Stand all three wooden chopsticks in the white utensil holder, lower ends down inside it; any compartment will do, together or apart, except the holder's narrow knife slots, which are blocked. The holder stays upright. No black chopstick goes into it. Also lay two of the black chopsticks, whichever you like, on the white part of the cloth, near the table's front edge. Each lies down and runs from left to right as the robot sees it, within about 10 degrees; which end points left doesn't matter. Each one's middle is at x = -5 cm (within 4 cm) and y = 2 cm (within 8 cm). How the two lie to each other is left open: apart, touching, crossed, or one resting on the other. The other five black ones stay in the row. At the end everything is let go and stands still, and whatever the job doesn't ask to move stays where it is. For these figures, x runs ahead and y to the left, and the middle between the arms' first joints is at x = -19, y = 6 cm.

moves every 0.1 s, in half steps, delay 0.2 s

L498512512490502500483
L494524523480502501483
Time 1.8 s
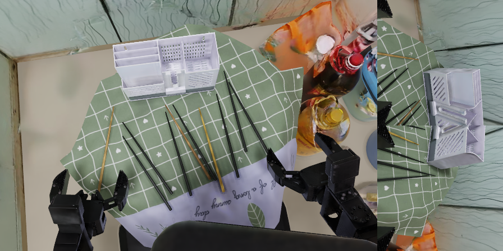C577 R554688284473558577595503532083e590619157 L444686268499557582600503499083e448619136

L490534549467506501460e441592594
L488548563457508501460e433618647
L486552577455510503460
L487556581455508503473
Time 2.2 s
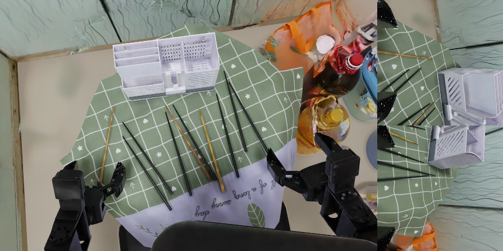C577 R554688284473558577595503532083e590619157 L443697272501576565600502495048e441632153

L488558577457508501485
L490558575459506502493
L487546555469506501500
L488542539472504500500e433472619
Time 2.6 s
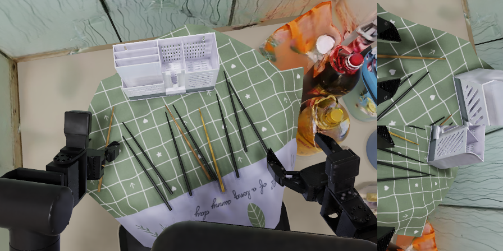C577 R554688284473558577595503532083e590619157 L442709283503591541600501490023e433646185

L488518526486502502500
L498502512
hold
hold
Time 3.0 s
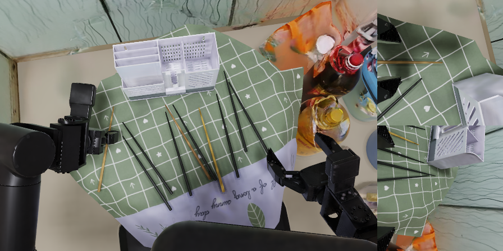C577 R554688284473558577595503532083e590619157 L440715289503596528599500488021e423643204

hold
L503518505
L504536511
L503538509
L501532504e476486508
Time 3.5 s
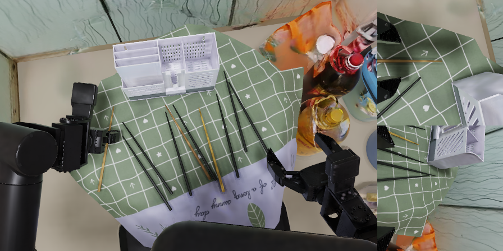C577 R554688284473558577595503532083e590619157 L441718290504596528599500488021e421643205

L500522502e473484506
L498516498
L500508500500500500479
L500502500500500500479
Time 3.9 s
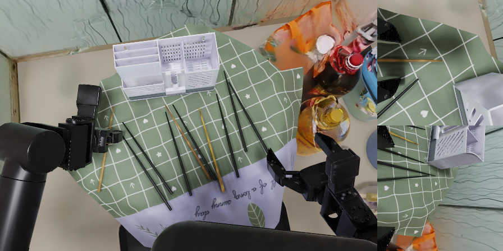C577 R554688284473558577595503532083e590619157 L441723291503596527599500488021e419641206

L498500502500500500485
hold
hold
hold
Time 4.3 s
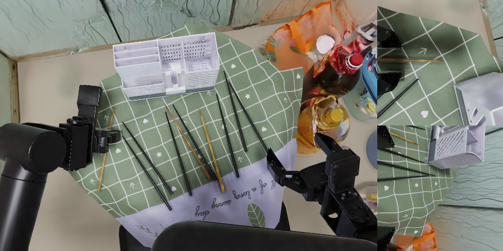C577 R554688284473558577595503532083e590619157 L441724291504596527599500488004e418641205

L500482500504498501496
L500464502506498501496
L503432505516498499496e473486465
L505410507527496498496e464480446
L502416502528496500496
L506434499524496500496
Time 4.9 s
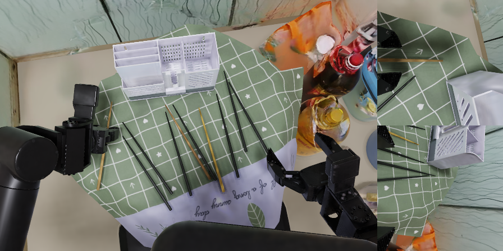C577 R554688284473558577595503532083e590619157 L441714292503593535599501489005e416640201

L503466496514498500496
L499490496e490492486
hold
hold
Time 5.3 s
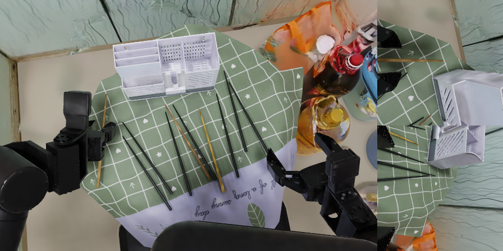C577 R554688284473558577595503532083e590619157 L442703292502588548600502491005e413637192

hold
hold
L504470503510498500496
L505442507522496499496
L507404509540494500496
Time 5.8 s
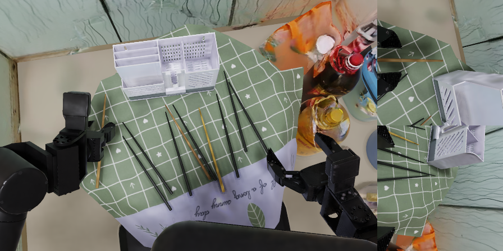C577 R554688284473558577595503532083e590619157 L442702292502587549600502491005e411636190

L509380507551494500496
L514370502553494500496
L510370502553492500496
L516370504553492500496
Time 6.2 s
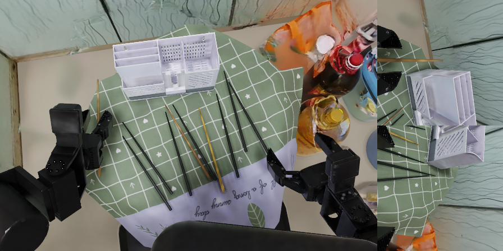C577 R554688284473558577595503532083e590619157 L444681296500568573600504497005e410631176

L519372507553492500496
L541384523547494499496
L561398536543496499496
L584416560537496498496
